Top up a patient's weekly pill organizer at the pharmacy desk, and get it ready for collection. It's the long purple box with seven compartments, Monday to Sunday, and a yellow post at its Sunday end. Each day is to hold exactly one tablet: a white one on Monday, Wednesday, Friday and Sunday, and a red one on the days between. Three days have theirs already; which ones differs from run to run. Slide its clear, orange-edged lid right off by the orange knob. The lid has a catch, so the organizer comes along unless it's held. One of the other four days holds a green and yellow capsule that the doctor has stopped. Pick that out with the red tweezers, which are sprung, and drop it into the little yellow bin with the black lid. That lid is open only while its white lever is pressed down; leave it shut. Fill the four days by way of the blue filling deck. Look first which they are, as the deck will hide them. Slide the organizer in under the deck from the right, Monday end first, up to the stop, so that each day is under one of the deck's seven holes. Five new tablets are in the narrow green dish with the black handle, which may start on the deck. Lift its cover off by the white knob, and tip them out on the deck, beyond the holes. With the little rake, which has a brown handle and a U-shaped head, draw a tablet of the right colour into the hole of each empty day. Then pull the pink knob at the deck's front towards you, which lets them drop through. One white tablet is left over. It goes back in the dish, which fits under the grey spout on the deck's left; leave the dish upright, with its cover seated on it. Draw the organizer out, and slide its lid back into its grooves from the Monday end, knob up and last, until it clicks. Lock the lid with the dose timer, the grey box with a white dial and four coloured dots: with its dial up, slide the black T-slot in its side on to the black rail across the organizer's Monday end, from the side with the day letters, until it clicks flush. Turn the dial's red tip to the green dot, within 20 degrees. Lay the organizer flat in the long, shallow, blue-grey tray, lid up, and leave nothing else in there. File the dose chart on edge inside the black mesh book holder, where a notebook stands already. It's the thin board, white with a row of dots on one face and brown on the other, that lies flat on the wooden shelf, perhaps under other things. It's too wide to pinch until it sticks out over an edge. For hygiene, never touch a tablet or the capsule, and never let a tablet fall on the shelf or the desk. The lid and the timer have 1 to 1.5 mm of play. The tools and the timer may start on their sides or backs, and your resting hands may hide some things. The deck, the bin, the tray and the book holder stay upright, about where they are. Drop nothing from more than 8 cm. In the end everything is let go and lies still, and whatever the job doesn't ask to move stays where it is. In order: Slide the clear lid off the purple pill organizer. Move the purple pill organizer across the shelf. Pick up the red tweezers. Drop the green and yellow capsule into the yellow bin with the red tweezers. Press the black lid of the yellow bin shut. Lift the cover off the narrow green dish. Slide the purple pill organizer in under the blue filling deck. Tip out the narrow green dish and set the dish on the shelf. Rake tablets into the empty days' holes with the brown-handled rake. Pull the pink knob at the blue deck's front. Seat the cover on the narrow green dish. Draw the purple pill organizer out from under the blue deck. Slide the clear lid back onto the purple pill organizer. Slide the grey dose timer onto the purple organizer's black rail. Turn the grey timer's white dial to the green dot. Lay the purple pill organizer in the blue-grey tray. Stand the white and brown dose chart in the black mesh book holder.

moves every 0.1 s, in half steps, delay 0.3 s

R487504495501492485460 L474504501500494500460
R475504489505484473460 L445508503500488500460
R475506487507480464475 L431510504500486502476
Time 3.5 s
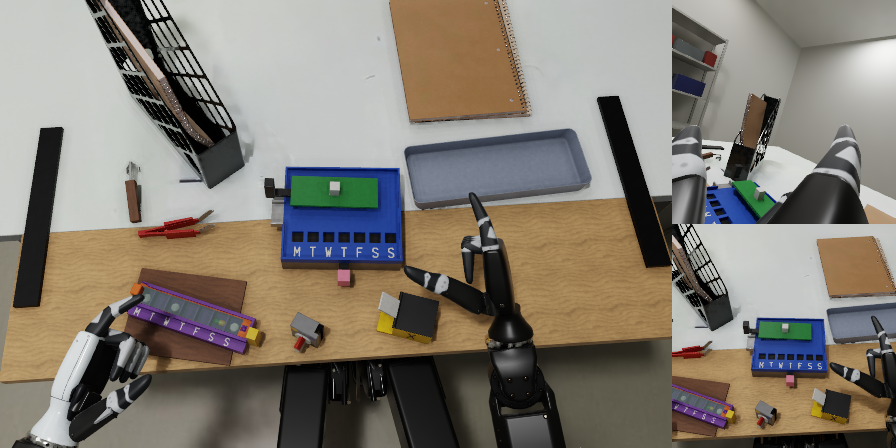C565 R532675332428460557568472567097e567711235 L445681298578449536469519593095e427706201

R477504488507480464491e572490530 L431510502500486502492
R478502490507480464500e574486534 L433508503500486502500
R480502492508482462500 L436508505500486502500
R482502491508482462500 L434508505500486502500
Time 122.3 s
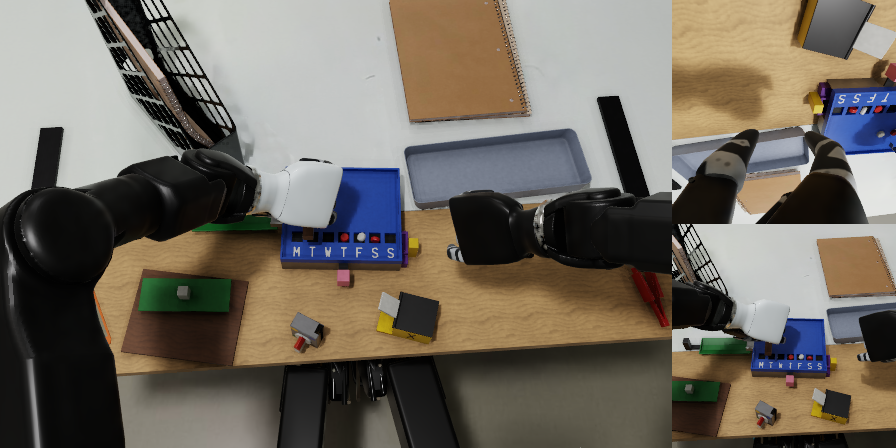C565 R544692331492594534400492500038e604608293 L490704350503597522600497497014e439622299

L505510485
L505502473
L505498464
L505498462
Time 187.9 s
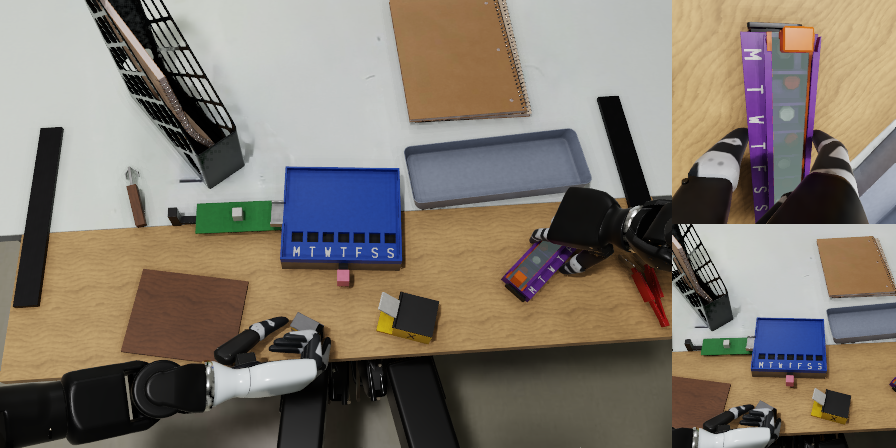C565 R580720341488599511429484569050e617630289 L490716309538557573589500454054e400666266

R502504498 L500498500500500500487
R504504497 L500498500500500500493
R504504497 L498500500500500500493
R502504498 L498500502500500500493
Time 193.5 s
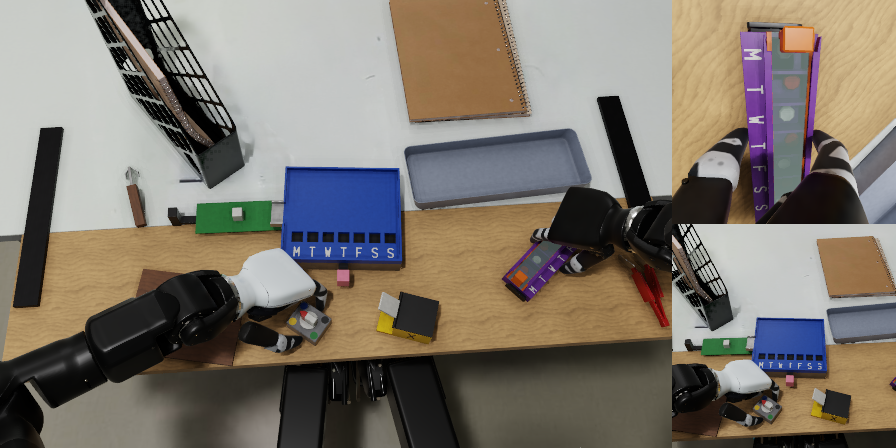C565 R580720342488599511429483569050e616629289 L490720313549582469555499583049e409671272

R501502496
R499502496
R499502496
R501502496
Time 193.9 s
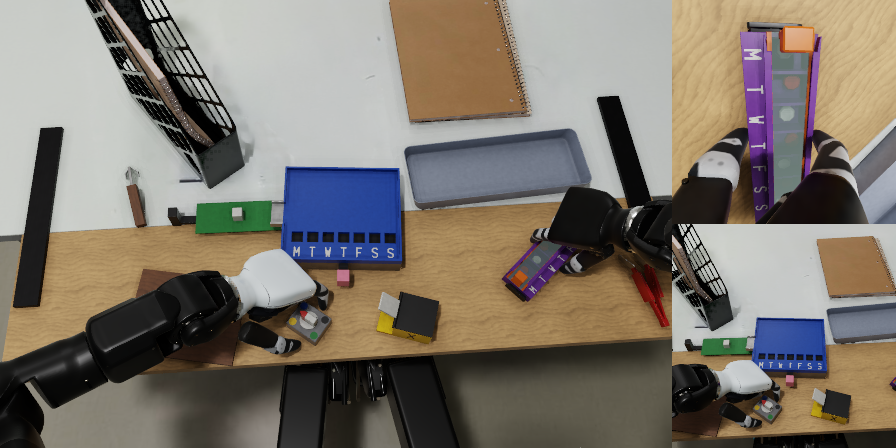C565 R580720342488599511429483569050e616629289 L491720313548582469556499583055e409671272

R501502496
R501502496
R501502496
R501502496
R501502496
R501502496
R499502496
R499502496
R501502496
R501502496
R501502496 L495472505511510502514
R501502496 L487444509519520504514
R501502496 L491446508526526505508
R501502496 L492462512530526506500
R501502496 L500476502527526505500
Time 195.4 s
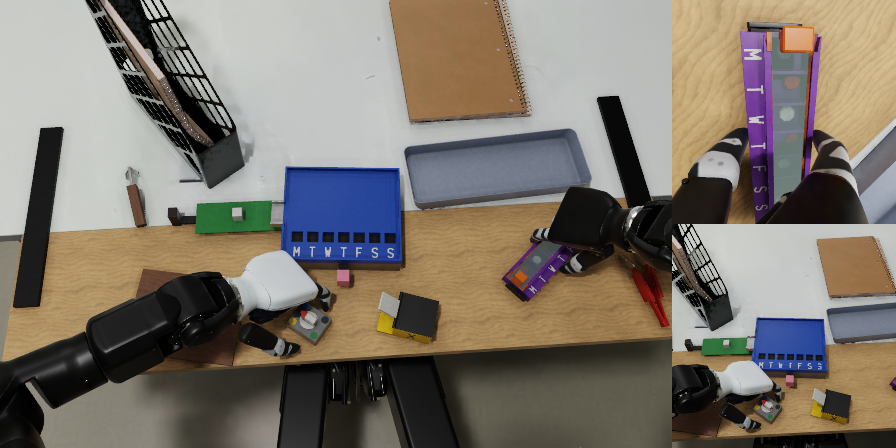C565 R580720342488599511429483569050e616629289 L491718312546583469560497580063e409670272

R501502496 L502482498526526505500
R501502496 L502484498527526505500
R501502496 L502484498527526505500
R501502496 L500486498526528505500
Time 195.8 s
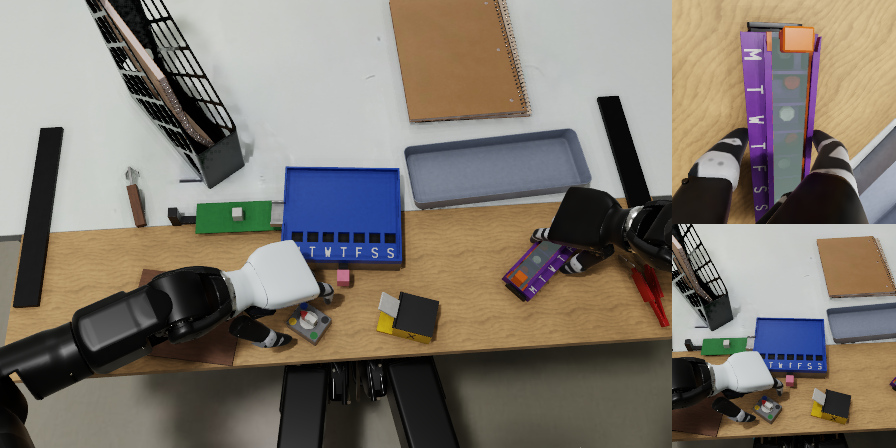C565 R580720342488599511429483569050e616629289 L491712313538590478574485566065e407665274

R499502496 L500488498526528505500e493462514
R499502496 L498490500526526505500e493458516
R501502496 L496490503528526507500
R501502496 L495490505528524507500
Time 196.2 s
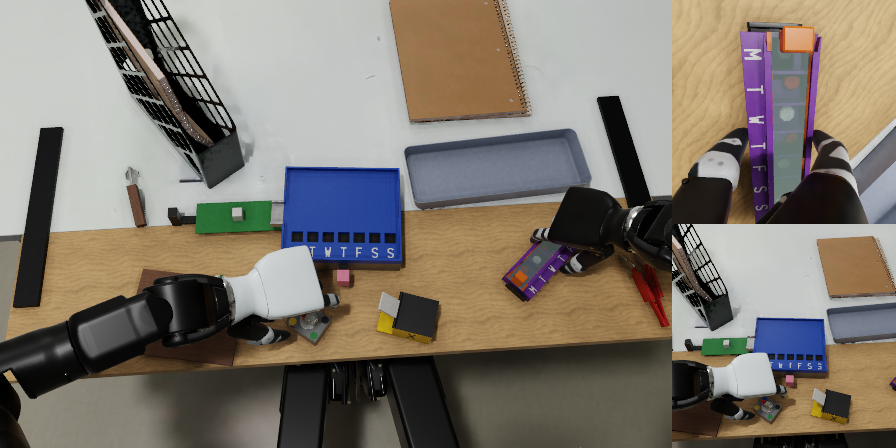C565 R580720342488599511429483569050e616629289 L491710312532594488586476546065e406662274

R501502496 L498494500526526505500e497464513
R501502496 L498496498526526505500e497458515
R501502496 L495494505528526507500
R501502496 L497490507527526505500
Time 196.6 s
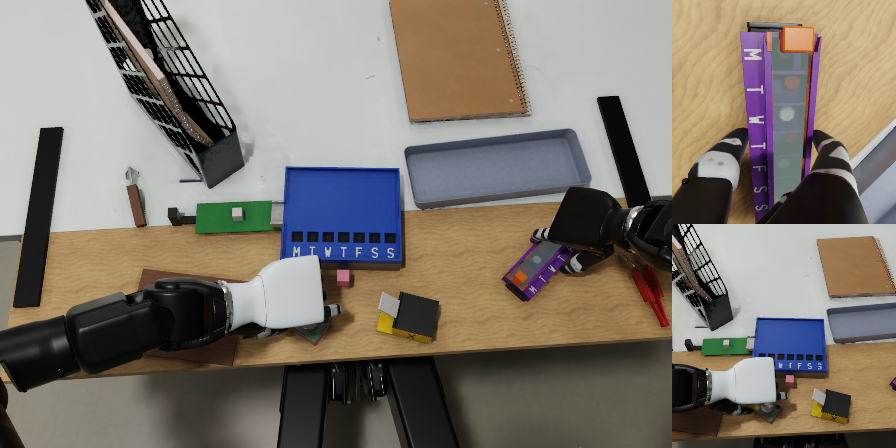C565 R580720342488599511429483569050e616629289 L492709312528596501593473524065e405657276

R501502496 L496494503526526505500
R499502496 L494498501524524505500e500466512
R499502496 L494498501526524505500e503462514
R501502496 L495496505528526507500
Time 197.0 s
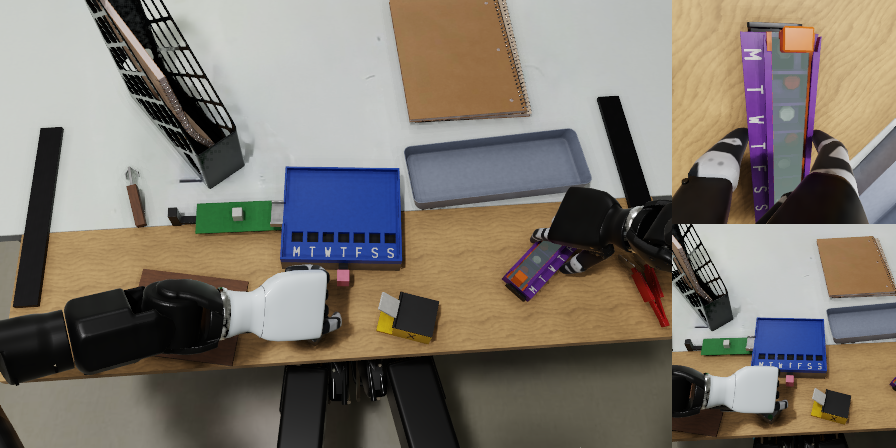C565 R580720342488599511429483569050e616629289 L492709312526595515596474499065e405652278

R501502496 L497494505527526505500
R501502496 L496498503527526505500
R501502496 L495502503525524503500
R501502496 L494504501525524503500
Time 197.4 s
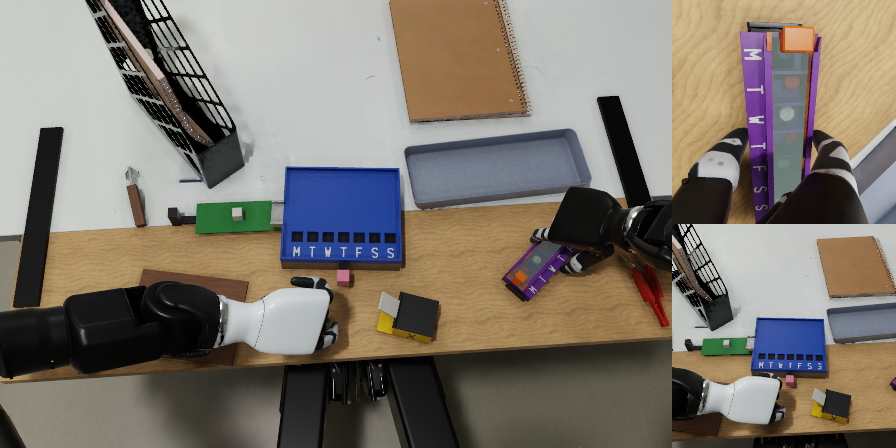C565 R580720342488599511429483569050e616629289 L491710311527593527595480476065e405648280

R499502496 L494504501526524505500e501488504
R501502496 L493506497526524505500e501490504
R501502496 L494506499525526503500
R501502496 L496502501515514501500
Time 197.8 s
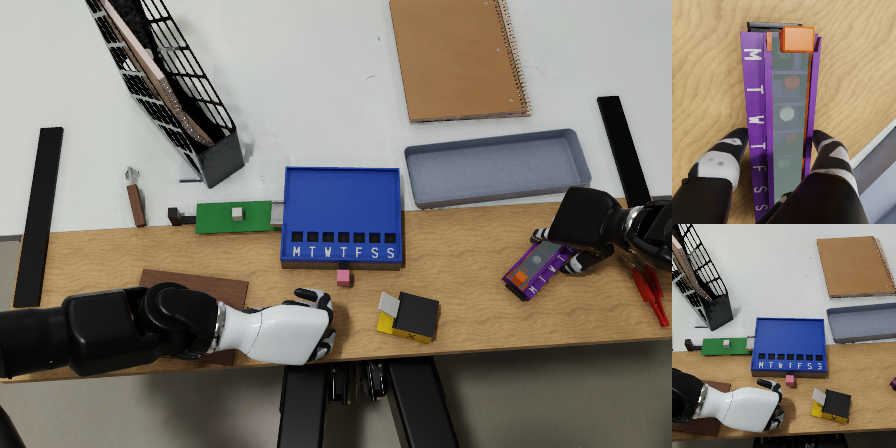C565 R580720342488599511429483569050e616629289 L491711310530587539589490455065e405648280

R501502496 L496500503
R501502496 L500496502
R499502496 L498496502
R499502496 L498496502
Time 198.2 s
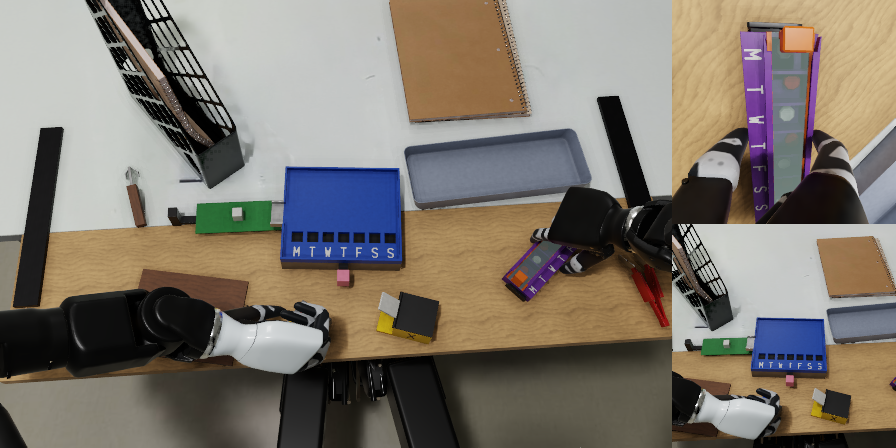C565 R580720342488599511429483569050e616629289 L490713310534582546582498442065e405647280

R501502496 L499496504
R501502496 L499496504
R501502496
R501502496
R501502496
R501502496
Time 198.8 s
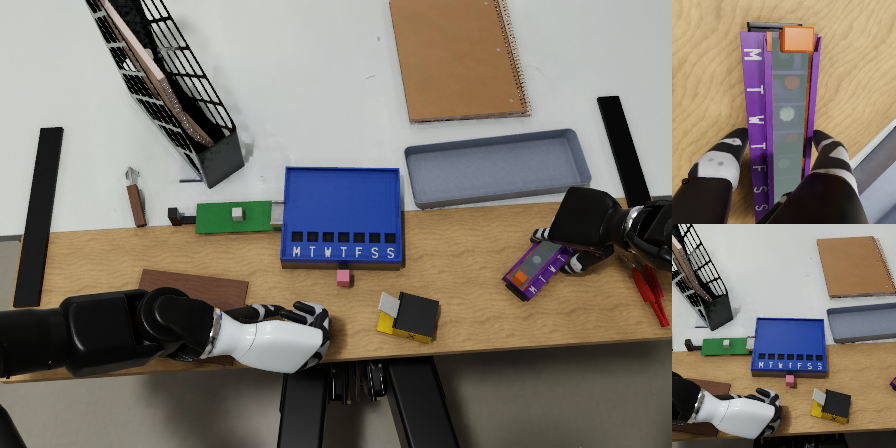C565 R580720342488599511429483569050e616629289 L490712310534582547582499443065e405647280

R501502496
R499502496
R499502496 L502512500
R501502496 L504522501
R501502496 L506526501
R501502496 L505522497
R501502496 L507518496498500500500
R501502496 L505518497
R501502496 L506520499
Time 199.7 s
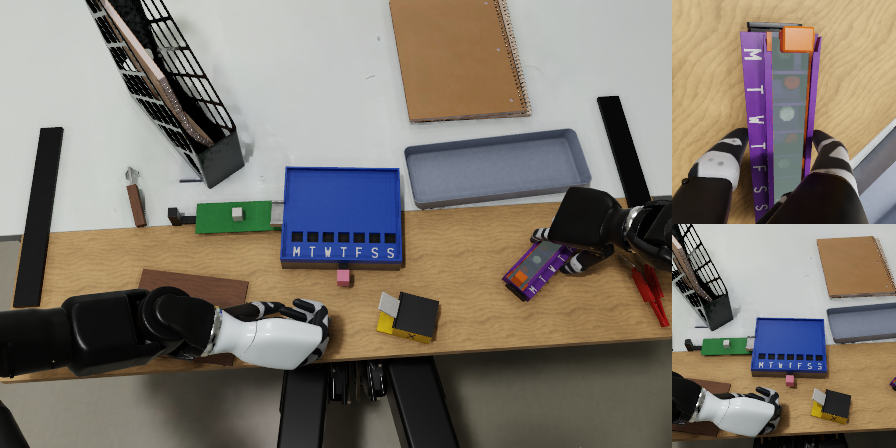C565 R580720342488599511429483569050e616629289 L490714312533581548582499443066e406648280

R499502496 L505520497498498498500
R501502496 L505520497
R501502496 L505514495498500500493
R501502496 L505508495498502500493
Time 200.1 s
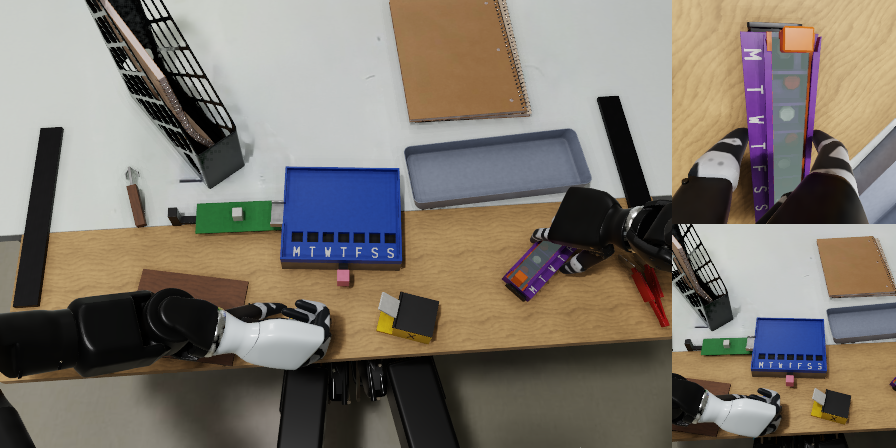C565 R580720342488599511429483569050e616629289 L490717312533581548583499444066e407650281

R501502496 L503506495500502500487
R501502496 L503504495500502500487
R501502496 L503504495498500500487
R501502496 L503504495498500500487
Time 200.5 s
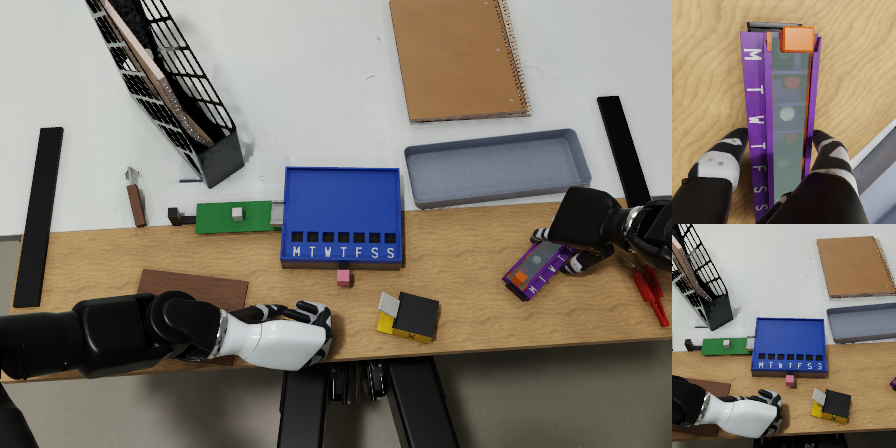C565 R580720342488599511429483569050e616629289 L491718312533581548583499445062e407651281

R501502496 L503504495498500500487
R499502496 L502504498500500500493
R499502496 L502502498500500500493
R501502496 L502502498498500500493
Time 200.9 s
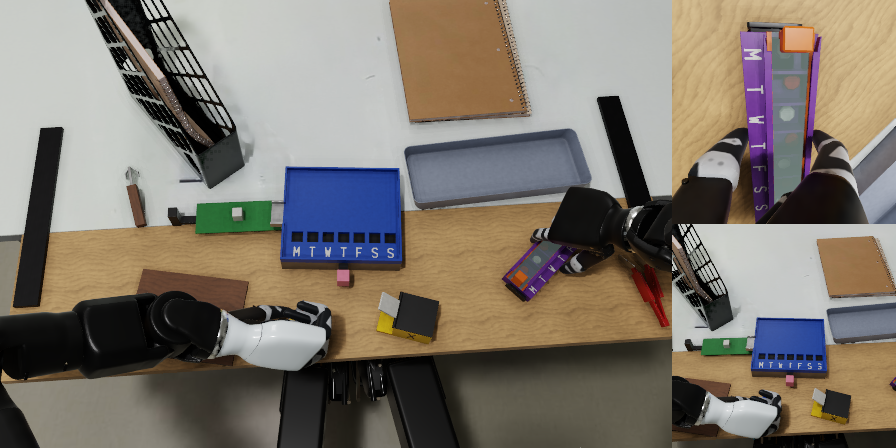C565 R580720342488599511429483569050e616629289 L491719312533581548583499445051e408652281

R501502496
R501502496
R501502496
R501502496
R499502496
R499502496
R501502496
R501502496
R501502496
R501502496
R501502496
R501502496
R501502496 L505472487
R499502496 L515442474
R499502496 L537436472504504497490
R501502496 L554438485507504496490
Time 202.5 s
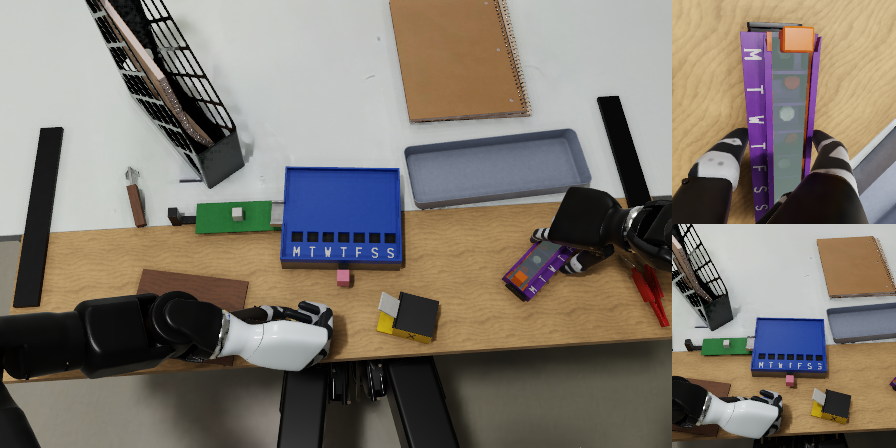C565 R580720342488599511429483569050e616629289 L491718312532582547583499445051e408651281

R501502496 L564446483505504495490
R501502496 L552456487505506495490
R501502496 L556462493505506495490
R501502496 L566466495505504495490
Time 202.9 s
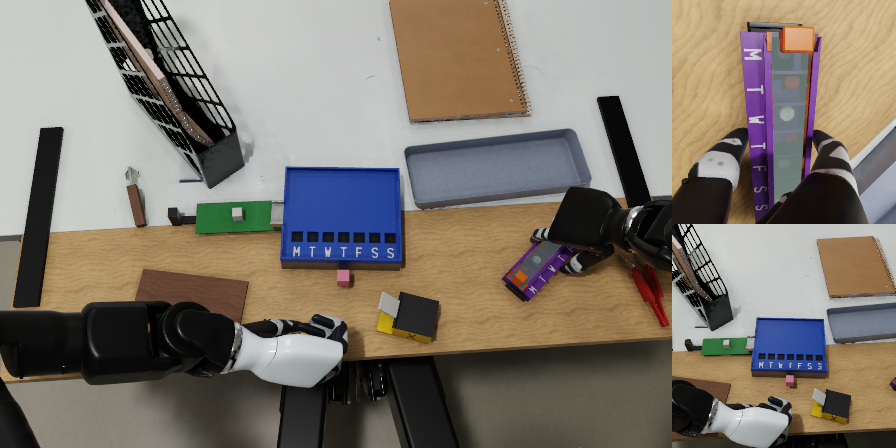C565 R580720342488599511429483569050e616629289 L497712305531584545583499444051e409648283

R501502496 L582462489505506495490e564480544
R499502496 L585468497505508495490e575476546
R499502496 L587474507505510495490
R501502496 L590478512505506495490
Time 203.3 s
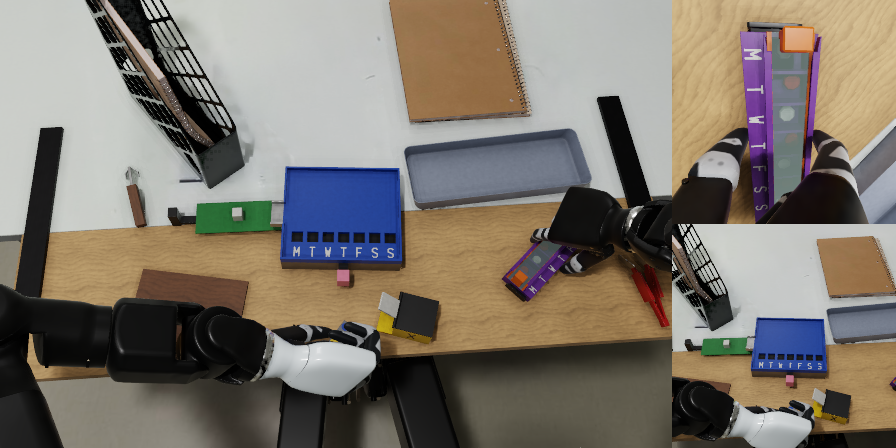C565 R580720342488599511429483569050e616629289 L507708301532584544582499442051e416648288

R501502496 L562482512505504495490
R501502496 L561482508505504495490
R501502496 L569486510503504495490e568482525
R501502496 L586484511503506495490e583478526
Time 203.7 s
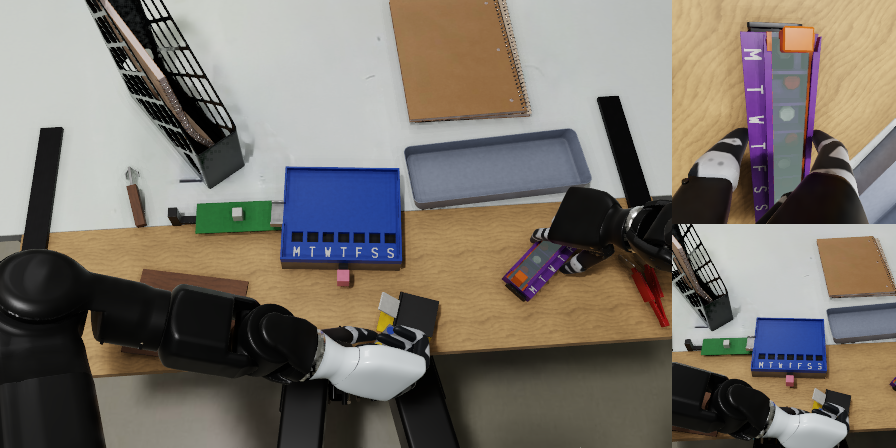C565 R580720342488599511429483569050e616629289 L522706300535584542578499438051e430646295

R501502496 L565480509505506495490
R501502496 L564484511505504495490
R499502496 L572492514503504495490
R499502496 L583492516503504495490
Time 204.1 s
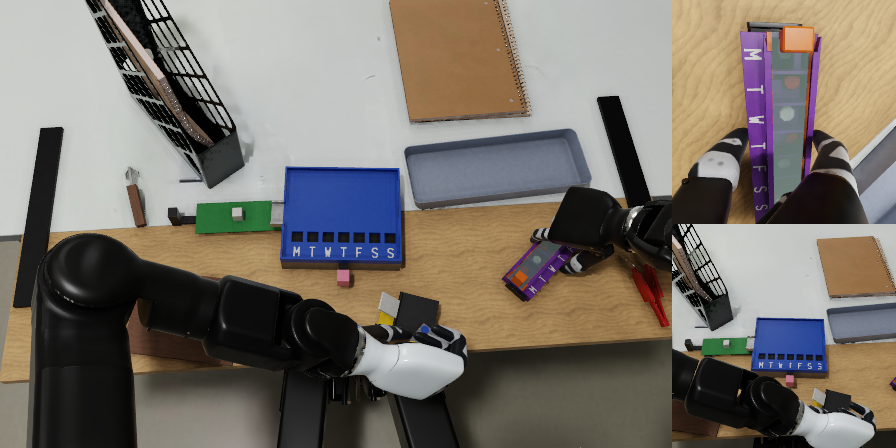C565 R580720342488599511429483569050e616629289 L533706300536584542577499436051e441645299

R501502496 L584496513503506493490
R501502496 L583500518503506493490e580498502
R501502496 L577502519501504496490e577496498
R501502496 L580502520503504495490
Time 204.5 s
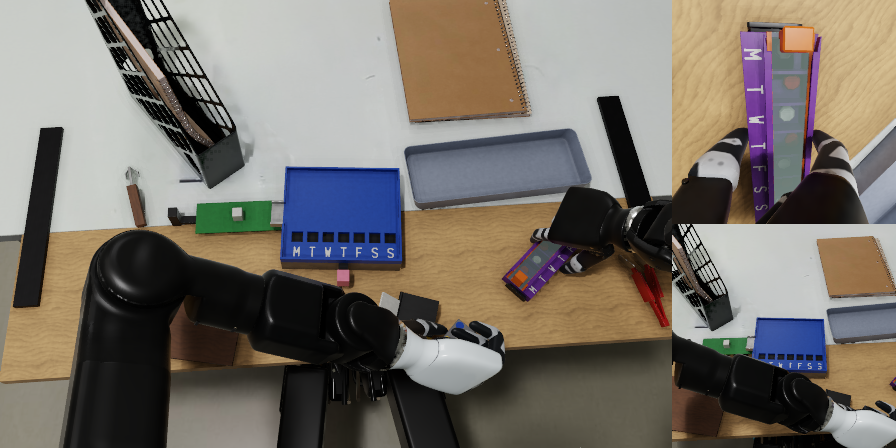C565 R580720342488599511429483569050e616629289 L545708302537583541575499434051e453646300

R501502496 L582504520503504495490
R499502496 L575504517503502495490
R499502496 L568504513503502495490
R501502496 L557504511501502494490
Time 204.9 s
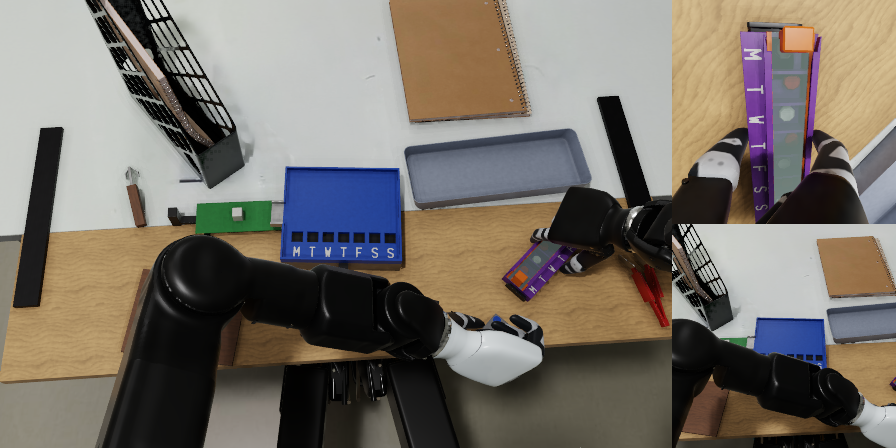C565 R580720342488599511429483569050e616629289 L558711306538583540573500432051e467648299

R501502496 L549504510
R501502496 L540502508501502496490
R501502496 L534498507
R501502496 L526494507
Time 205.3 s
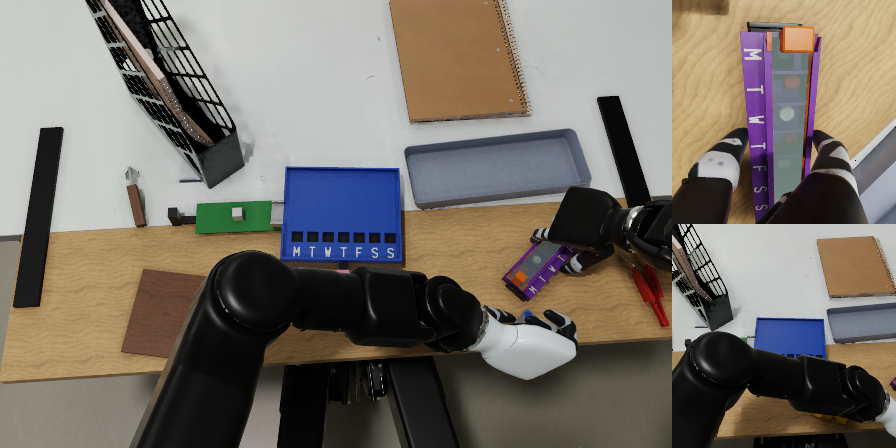C565 R580720342488599511429483569050e616629289 L569714308539583540572500431051e478650297

R501502496 L514498507
R499502496 L506502507
R499502496 L504506507
R501502496 L504506507
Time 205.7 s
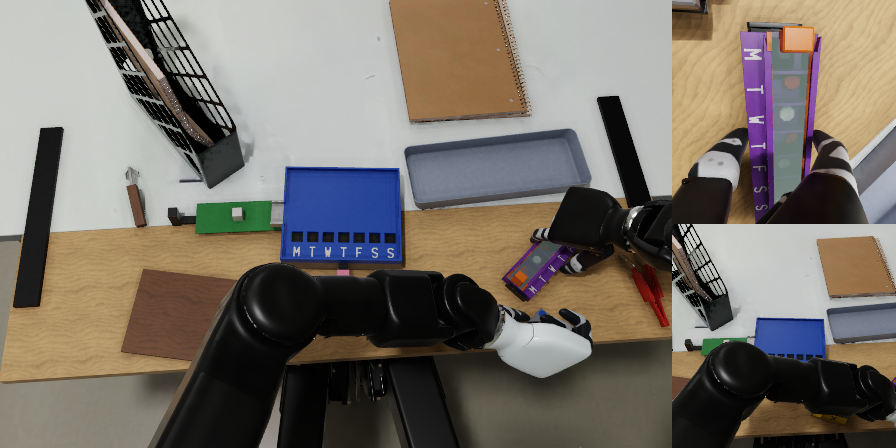C565 R580720342488599511429483569050e616629289 L573715309539583539571500430051e483652295

R501502496 L504506507
R501502496 L506500507
R501502496 L503496505
R501502496 L503496504
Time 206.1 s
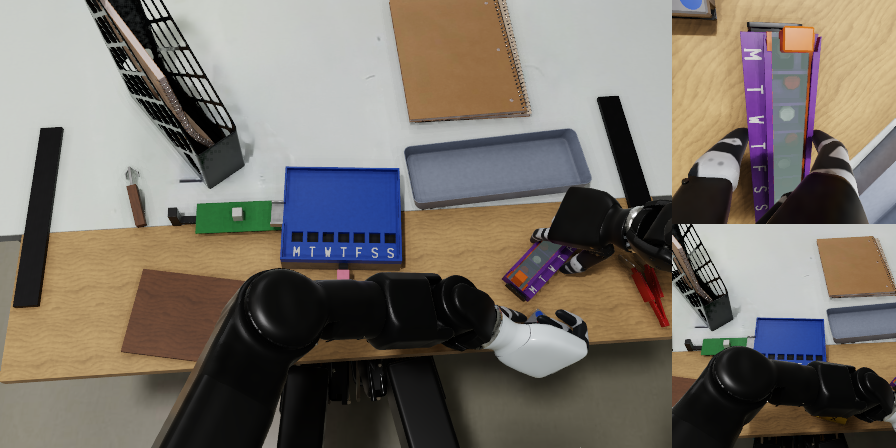C565 R580720342488599511429483569050e616629289 L573718310539583539571499430051e484654294

R501502496 L503496504
R501502496 L503496504
R501502496 L503496504
R501502496 L501496504
R499502496 L501496504
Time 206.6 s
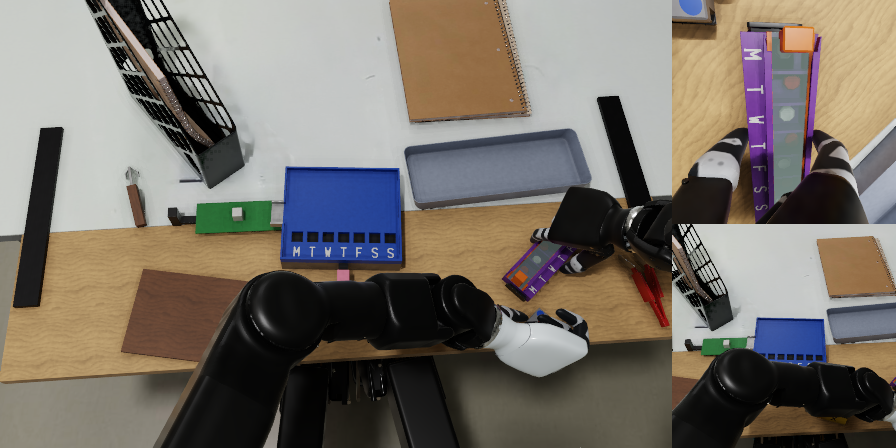C565 R580720342488599511429483569050e616629289 L574718310540583540571499430051e484655294

R499502496 L501496504
R501502496 L501496504
R501502496 L500498502
R501502496
R501502496
R501502496
R501502496 L499498506
R499502496 L496500511502500498490
R499502496 L495502513
R501502496 L492504510
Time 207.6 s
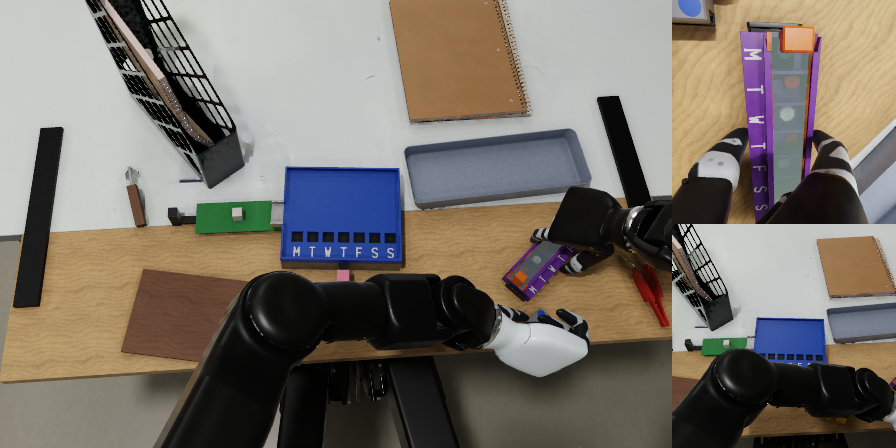C565 R580720342488599511429483569050e616629289 L574718310541582540571499430051e484655293

R501502496 L490504510
R501502496 L493502507
R501502496 L495502505
R501502496
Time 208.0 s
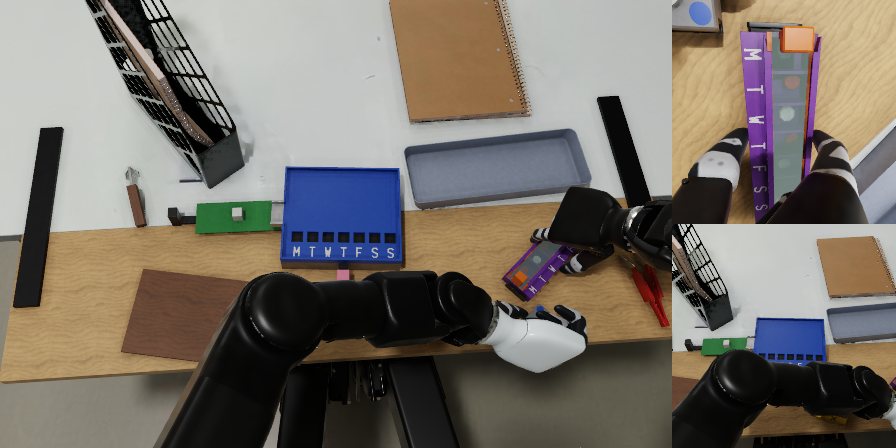C565 R580720342488599511429483569050e616629289 L573718312542581540571498430051e484656293

R499502496
R499502496
R501502496
R501502496
R501502496
R501502496
R501502496
R501502496
R499502496
R499502496
R501502496 L495502505
R501502496 L489502508
R501502496 L491502508
R499502496 L490500510
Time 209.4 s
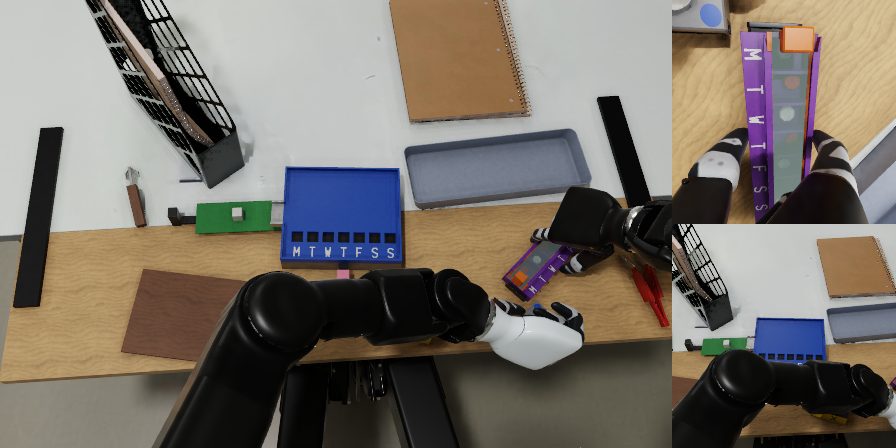C565 R580720342488599511429483569050e616629289 L573718312542581540571498430051e483656294

R501502496 L490502510
R501502496 L490502510
R501502496 L490502510
R499502496 L486502513
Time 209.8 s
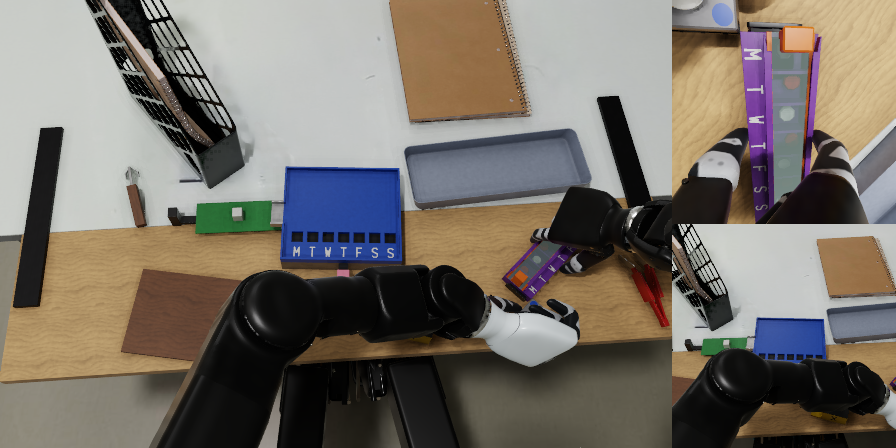C565 R580720342488599511429483569050e616629289 L571718313542581540571498429051e482656294

R499502496 L488500513
R501502496 L493500507
R501502496 L495502507
R501502496 L495502507
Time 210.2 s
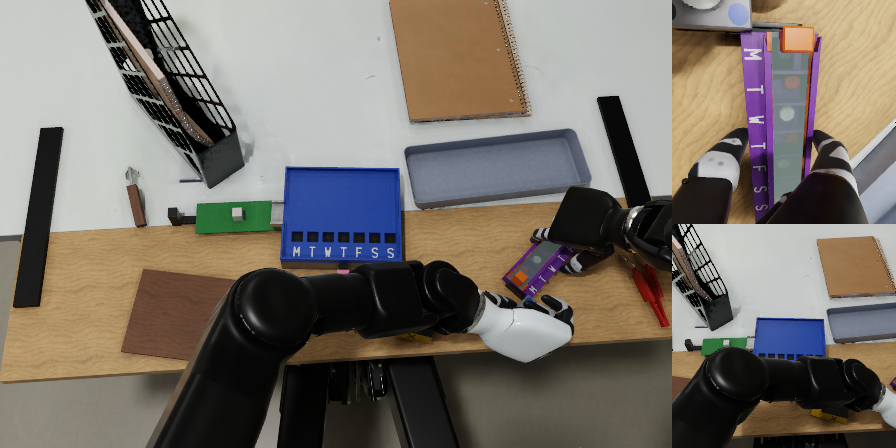C565 R580720342488599511429483569050e616629289 L570718315542581540571498429051e481655294

R499502496 L495500507
R499502496 L495500507
R501502496 L497500507
R501502496 L497500505
R501502496 L497500505
R501502496 L499500504
R501502496
R499502496
R499502494
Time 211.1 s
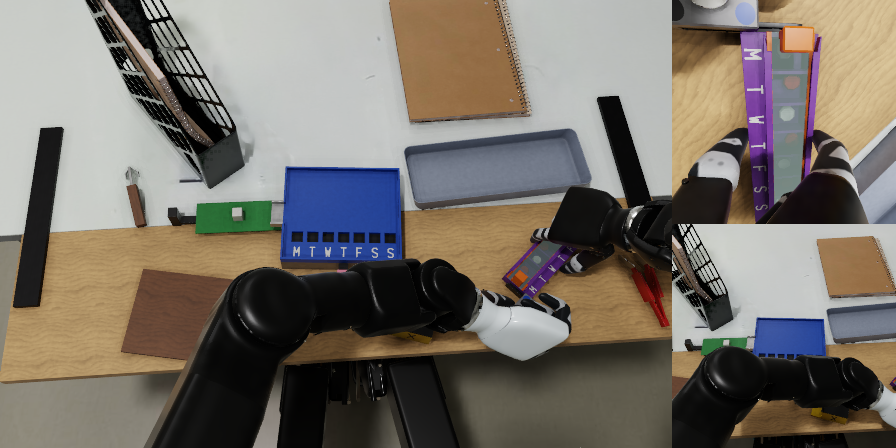C565 R580720342488599511429483569050e616629289 L569718315542581540571498429051e481655295

R499502496
R499502496 L493500507
R499502494 L485498515
R501502494 L478498523
R501502496 L476500523502500502490
R499502494 L483500518
R499502494 L484500513
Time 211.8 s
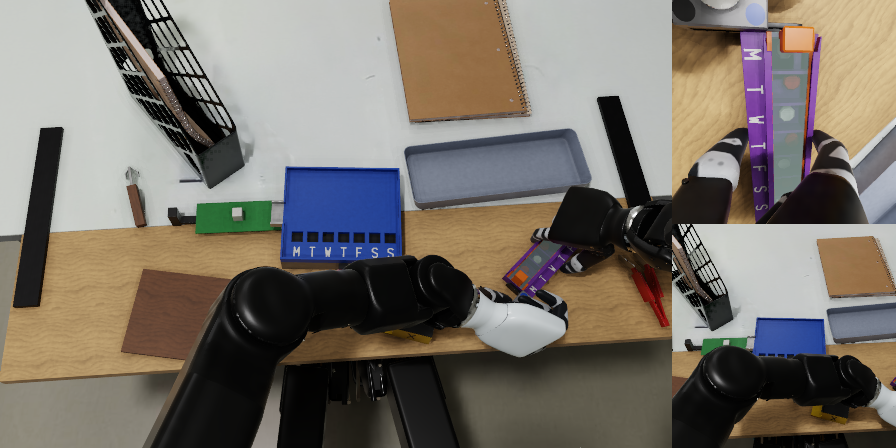C565 R580720342488599511429483569050e616629289 L568718317542581540571498429051e480655295

R499502494 L484502513
R499502494 L484502513
R499502494 L486502511
R499502494 L483504516
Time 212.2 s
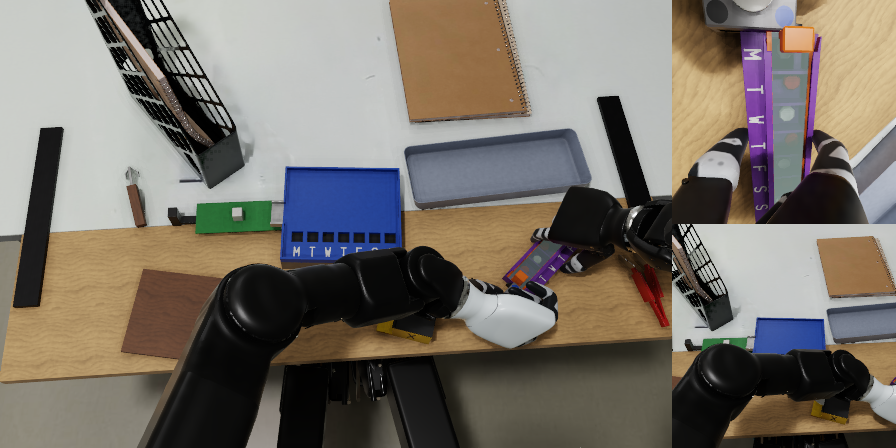C565 R580720342488599511429483569050e616629289 L565718320542581540570498429051e479655295

R499502494 L481504516
R499502494 L483502516
R501502496 L485502515
R501502496 L485502515
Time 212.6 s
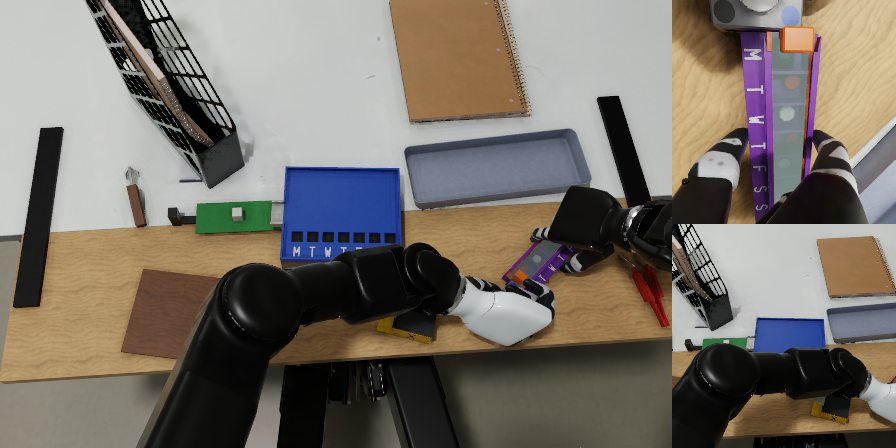C565 R580720342488599511430483569050e616629289 L565718320543581540570498428051e478655295

R501500496 L485502515
L487502515
R504500499 L487502515
R504500499 L486502513
R504502497 L487502515
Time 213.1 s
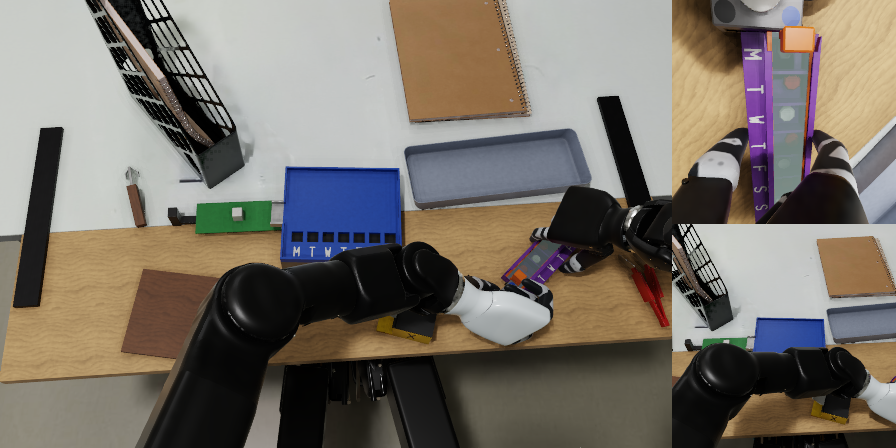C565 R580720342488599511430483569050e616629289 L564718320543581539569498428051e478655295

L486502513
R504500497 L487500515
R504500497 L487502515
R504500499 L489502515
R504500499 L489502515
R504500497 L487502515
R504500497 L493500507500494502490
R504500499 L498500502500492502490
R504500499 L500502500500492502490
R504500499 L498502502500494502490
L498498502500494502490
L496498503
L495500503
